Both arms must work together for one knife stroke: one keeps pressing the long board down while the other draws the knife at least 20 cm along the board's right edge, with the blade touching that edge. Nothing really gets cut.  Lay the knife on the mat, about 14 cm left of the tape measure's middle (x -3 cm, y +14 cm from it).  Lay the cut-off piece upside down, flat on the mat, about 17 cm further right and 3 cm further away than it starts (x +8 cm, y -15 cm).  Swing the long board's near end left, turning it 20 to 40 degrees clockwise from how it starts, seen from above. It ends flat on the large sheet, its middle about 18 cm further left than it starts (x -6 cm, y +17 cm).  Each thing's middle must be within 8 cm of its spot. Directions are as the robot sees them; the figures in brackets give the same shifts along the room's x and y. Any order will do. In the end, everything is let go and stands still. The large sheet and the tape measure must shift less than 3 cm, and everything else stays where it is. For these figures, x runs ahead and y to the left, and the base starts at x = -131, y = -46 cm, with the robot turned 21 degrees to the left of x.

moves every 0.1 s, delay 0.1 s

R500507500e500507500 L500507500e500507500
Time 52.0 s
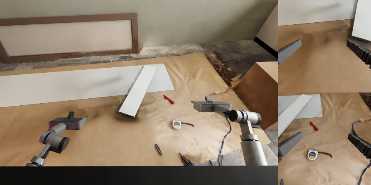C548 R595671383499566575600501501093e601634255 L401687366500567574600500500092e397636237 E500548

R499510502e500514500 L502514500e500514500
R499514502e500518501 L502518500e500518500
R500516501e500518500 L501518500e500518500
R500516501e500518500 L501518500e500518500
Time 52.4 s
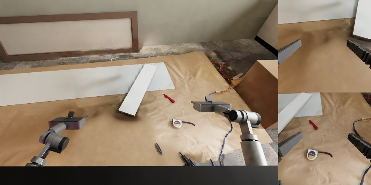C548 R595671383498566575600501501093e601633255 L401687366500567574600500500092e397635237 E500548

R499515501e499517500 L500518500e500517500
R499515501e499517500 L500518500e500517500
R499515501e500518501 L501518500e500518500
R500515502e500518501 L501518500e500518500
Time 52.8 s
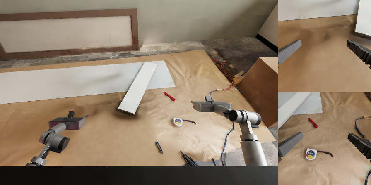C548 R595671383498566575600501501093e601633255 L401687366500567574600500500092e397635237 E500548

R500515502e500518501 L500518500e500518500
R499516501e500518500 L500518500e500518500
R499516501e500518500 L500518500e500518500
R500515501e500517500 L501517500e501518500
